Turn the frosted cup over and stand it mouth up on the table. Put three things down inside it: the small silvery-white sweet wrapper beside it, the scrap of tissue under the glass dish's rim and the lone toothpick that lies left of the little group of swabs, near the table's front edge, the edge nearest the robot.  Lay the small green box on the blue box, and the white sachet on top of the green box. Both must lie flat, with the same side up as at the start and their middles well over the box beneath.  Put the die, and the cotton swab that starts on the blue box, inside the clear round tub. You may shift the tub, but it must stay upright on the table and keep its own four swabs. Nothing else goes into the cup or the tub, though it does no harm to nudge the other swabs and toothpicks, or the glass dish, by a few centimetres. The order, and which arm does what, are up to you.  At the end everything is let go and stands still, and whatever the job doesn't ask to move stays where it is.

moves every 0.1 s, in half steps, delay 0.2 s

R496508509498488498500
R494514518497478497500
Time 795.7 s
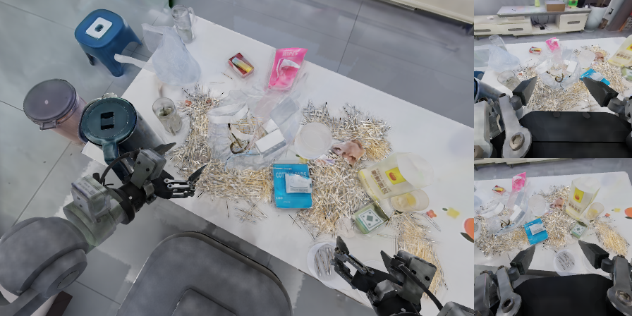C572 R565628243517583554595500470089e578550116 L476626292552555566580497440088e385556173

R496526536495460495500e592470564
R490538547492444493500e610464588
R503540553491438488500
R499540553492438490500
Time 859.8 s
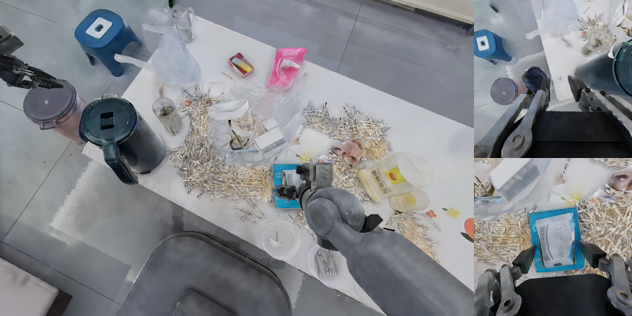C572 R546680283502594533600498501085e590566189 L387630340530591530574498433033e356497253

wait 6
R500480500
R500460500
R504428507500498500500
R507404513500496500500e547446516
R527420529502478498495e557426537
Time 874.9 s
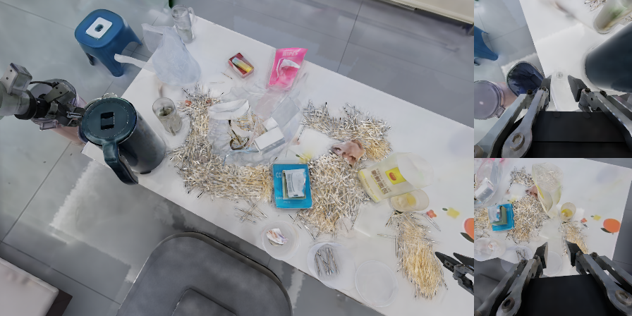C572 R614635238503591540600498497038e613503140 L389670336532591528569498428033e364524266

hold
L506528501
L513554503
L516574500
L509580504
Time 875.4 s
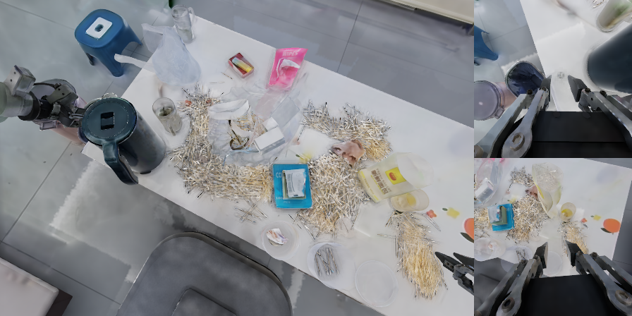C572 R614635238503591540600498497038e613503140 L389673336532590528569498428033e366527266

L500560502
L494538499
L488516503500500502494
L496506499498500500494
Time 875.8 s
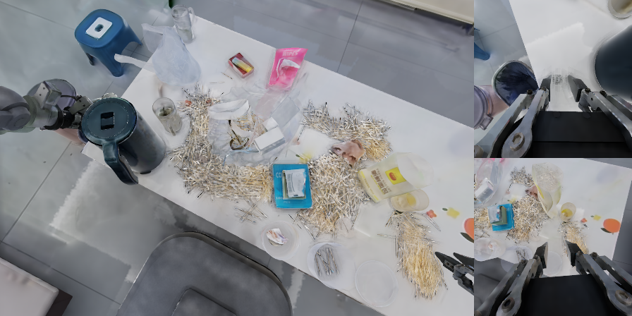C572 R614635238503591540600498497038e613503140 L392687336532590528569498428033e373539269

L500502498498500500488
L502500500500500500488
L504500501500500500488
L504500499500500500488
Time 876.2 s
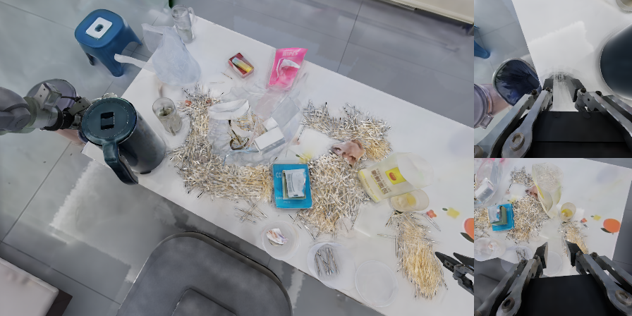C572 R614635238503591540600498497038e613503140 L391688336531591528569498428023e374541269

L502500500500500500490
L502500500500500500492
L500500500500500500494
L500500500500500500495
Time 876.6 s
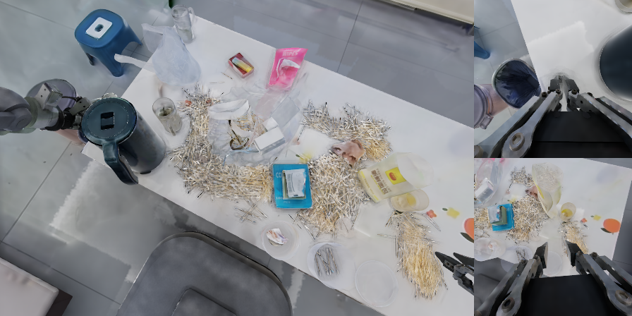C572 R614635238503591540600498497038e613503140 L391688336531591528569498428010e374541269

L500500500500500500495
L500500500500500500504
hold
hold
hold
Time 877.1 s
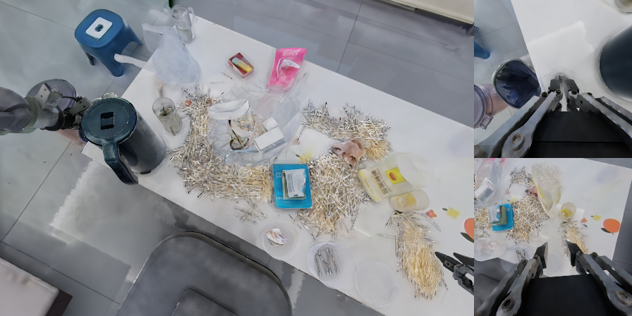C572 R614635238503591540600498497038e613503140 L392688336531591528569498428010e374540269

L496476501
L492454502
L487410507
L493380506500502498500
L503364512502508498500
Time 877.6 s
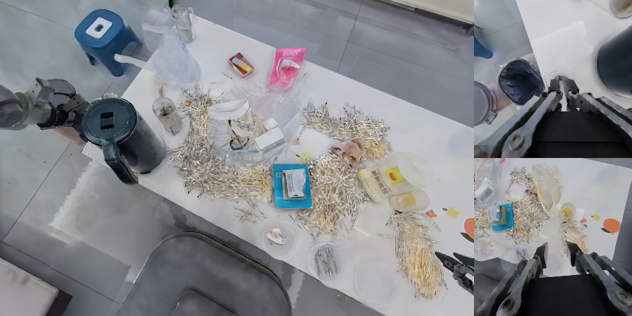C572 R614635238503591540600498497038e613503140 L389681336531591527569498428010e370534268

L517366511502512498500
L523366511501514496500
L520362514501514496500
L516362517502514498500
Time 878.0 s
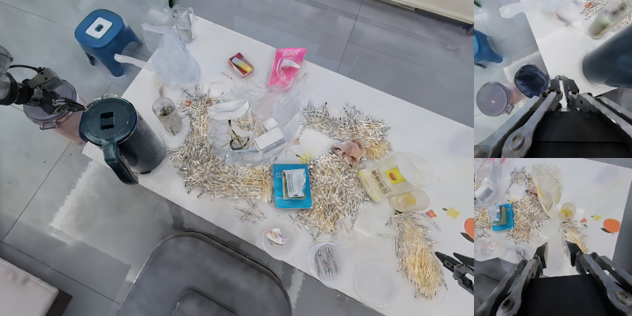C572 R614635238503591540600498497038e613503140 L387655338532591526565499424010e361513262

L518362518502514498500
L543376507502514498500
L565390498503512497500
L605428477505512493500e497456478
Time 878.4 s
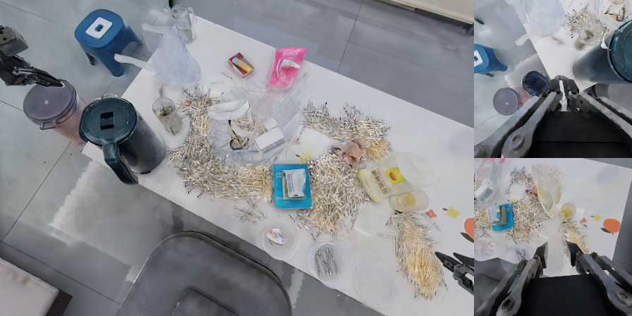C572 R614635238503591540600498497038e613503140 L389627340534591522558498418010e356499254

L627460464504508491500e502466491
L637492443500508492500
L637498445503508493500
L637498445503506493500
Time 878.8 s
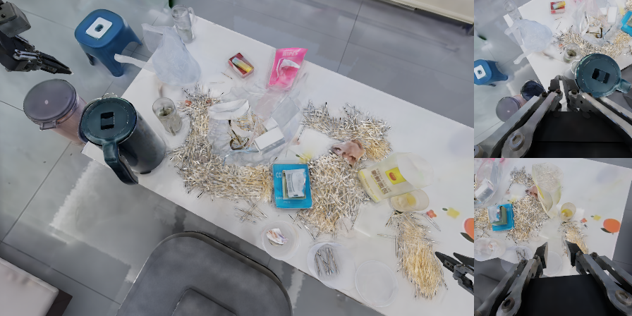C572 R614635238503591540600498497038e613503140 L409614336539589523553499415010e355492250

L639498445502506491500
L640496447502506491500
L638496447502506491500
L638498447502508491500
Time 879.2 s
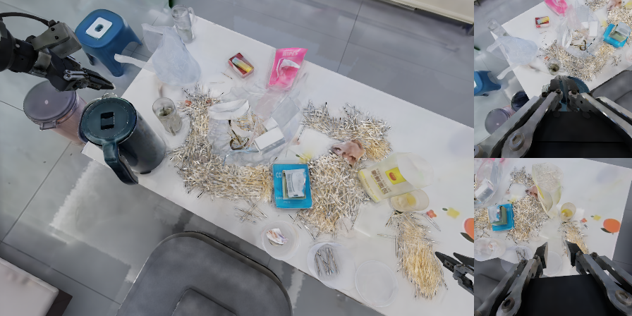C572 R614635238503591540600498497038e613503140 L435615326543587524551499414010e356494252

L633500446503508493500
L633504442503508493500
L632508438502510491500
L627516433500512492500
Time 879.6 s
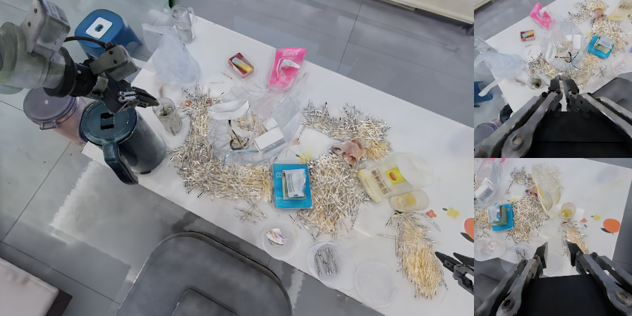C572 R614635238503591540600498497038e613503140 L461615316547585525547499412010e358505258

L619522427501514494500
L615528426501514494500e543606527
L614532422499514494500e550610524
L609538421499516494500
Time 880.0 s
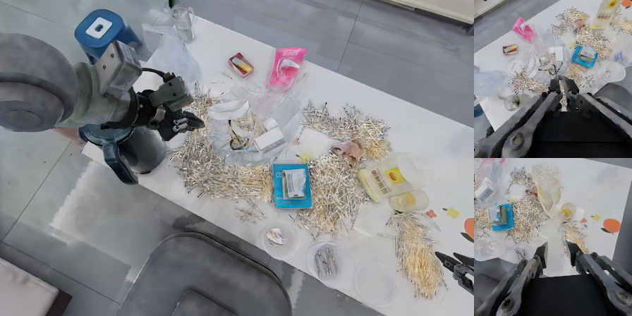C572 R614635238503591540600498497038e613503140 L487619303553582522540499408010e365522266

L604540422501518496500
L597550419500518498500
L596552417499520496500
L593552418499518496500e581562525
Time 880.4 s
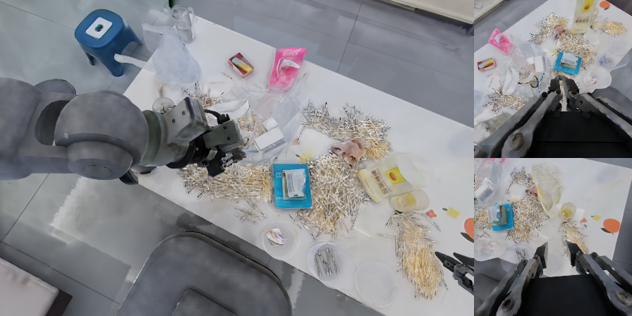C572 R614635238503591540600498497038e613503140 L510626287558580516528499404010e378543271

L593554418500518498500e588556528
L593552418500520498500
L589556419500518498500
L579560413500516502500
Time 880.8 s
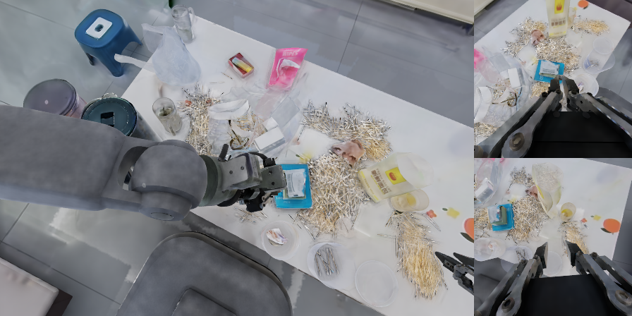C572 R614635238503591540600498497038e613503140 L530636270562578508514498401010e395557275

L573564406499516504500e599544503
L562570398499512506500e600540496
L555572404502510508500
L544570402500510508500
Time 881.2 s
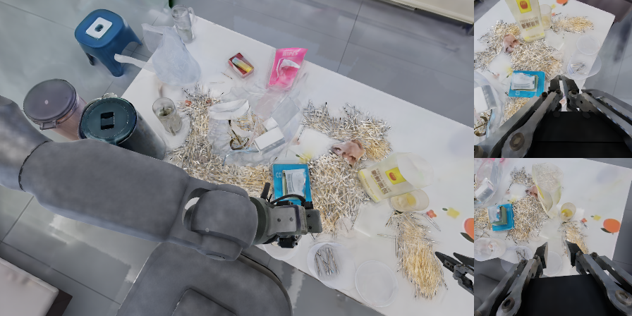C572 R614635238503591540600498497038e613503140 L547648251562578500503498400010e414568275

L537568410500508508500
L523550438499504506500e563514488
L514532460499502506500e550500505
L507516492
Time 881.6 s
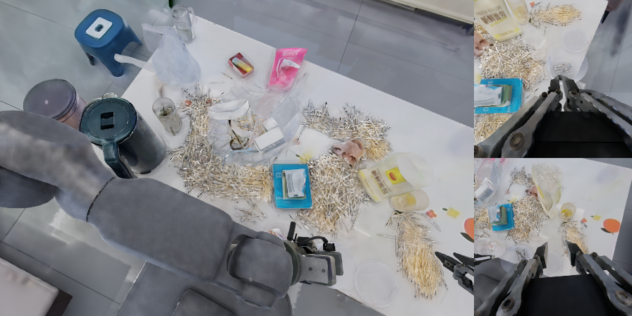C572 R614635238503591540600498497038e613503140 L556660232558581496496498400010e431576270

L503504497
hold
hold
hold
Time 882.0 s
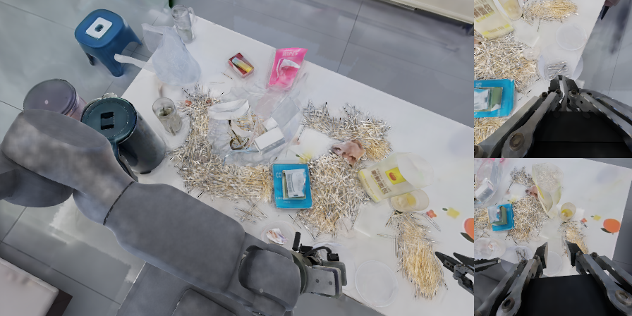C572 R614635238503591540600498497038e613503140 L558663229557582496496498400010e437576270

L510516500
L522530497
L536550496
L542564495e558504485
L537566500e558504483
L534562507
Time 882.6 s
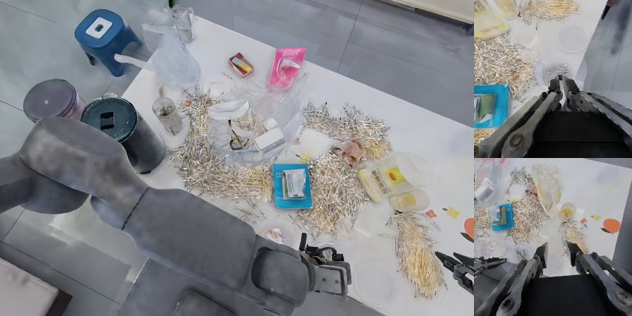C572 R614635238503591540600498497038e613503140 L564669228557582496496498400010e443577268

L526548507
L516536500
L506520501500500500514
L502508500500500500513
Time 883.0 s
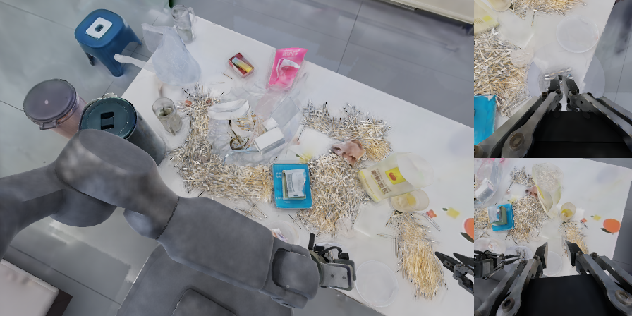C572 R614635238503591540600498497038e613503140 L570680228557582496496498400010e452578264

L499502496500500500510
L501500496
L501500496
L501498496
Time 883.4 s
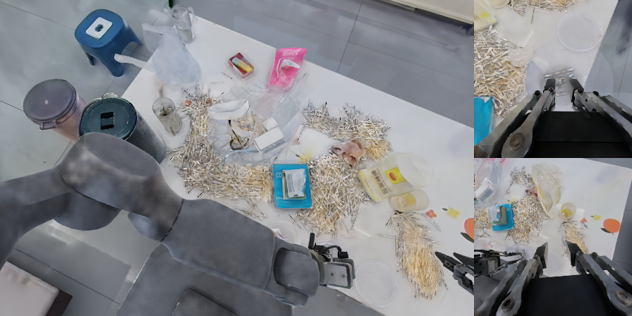C572 R614635238503591540600498497038e613503140 L571681228556582497496499400021e453578263

hold
hold
hold
hold
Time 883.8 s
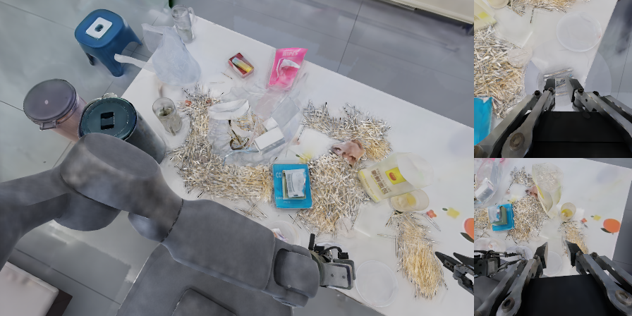C572 R614635238503591540600498497038e613503140 L571681228557582496496499400021e452578263

hold
L488484501
L478468501
L458434503
L444406504
L437392504
L437390504
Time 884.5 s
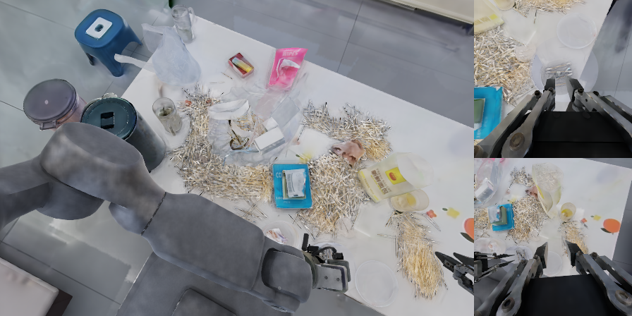C572 R614635238503591540600498497038e613503140 L563673229555583497496499400021e445577268

L435396521e430448563
L432402535e434434570
L438416544
L441428540
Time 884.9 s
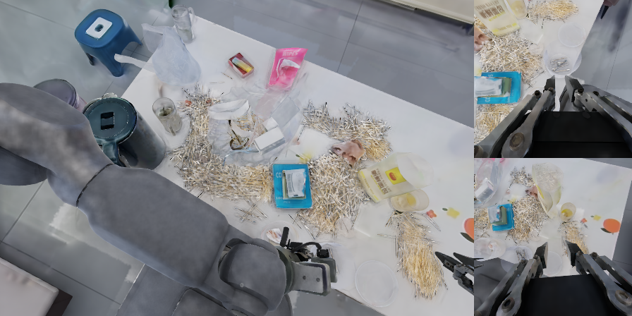C572 R614635238503591540600498497038e613503140 L548654233556583497496498400021e429569277

L459450526e464442543
L477466517e491448541
L490484508
L495496505
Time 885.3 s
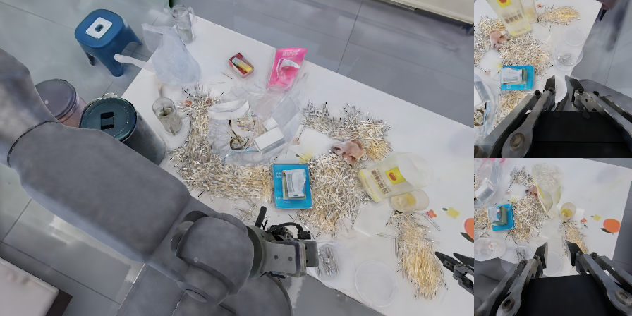C572 R614635238503591540600498497038e613503140 L538642240556582496496498400021e419558286

hold
hold
hold
hold
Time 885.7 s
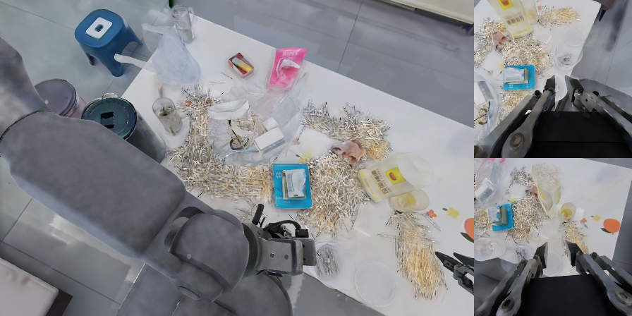C572 R614635238503591540600498497038e613503140 L537640240557582496496499400021e419556289

hold
hold
hold
hold
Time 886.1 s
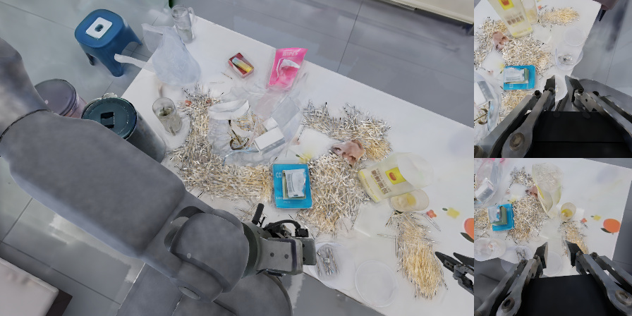C572 R614635238503591540600498497038e613503140 L537640240557582496496499400021e419555289

hold
hold
hold
hold
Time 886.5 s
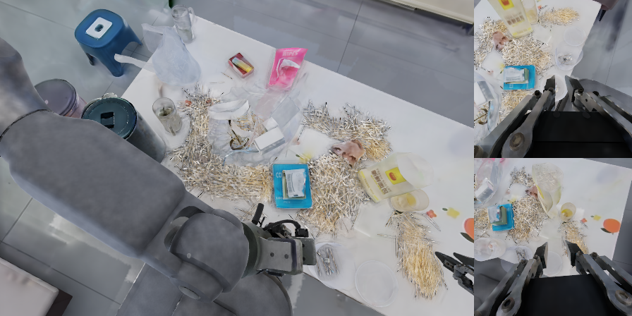C572 R614635238503591540600498497038e613503140 L537640240557582496496499400021e419555289

hold
hold
hold
hold
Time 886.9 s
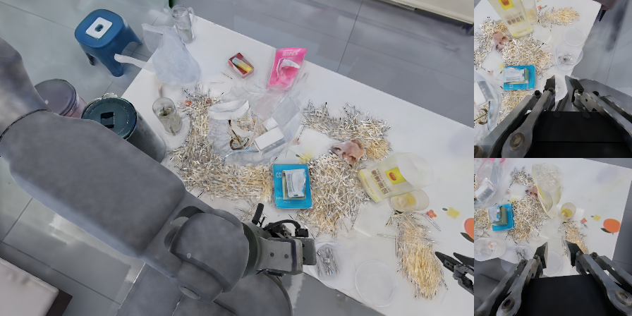C572 R614635238503591540600498497038e613503140 L537640240557582496496499400021e419555289

done
